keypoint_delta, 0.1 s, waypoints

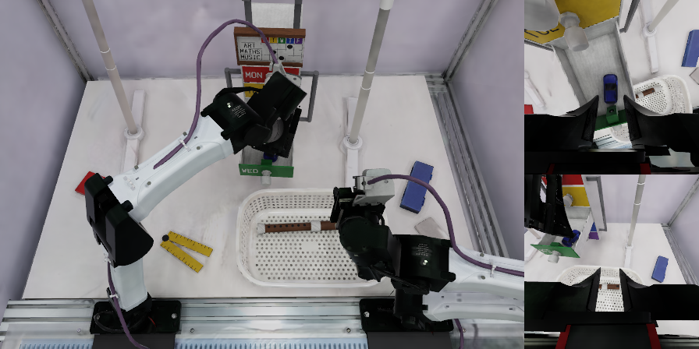R 156 696 372, -8 15 99, 100 4 7, 36. L 9 697 497, 21 76 62, 94 3 -35, 48. Camera 944, -2 86 51, 100 2 0

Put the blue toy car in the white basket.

R498499500499502500508501499 L497517503509491507500492510
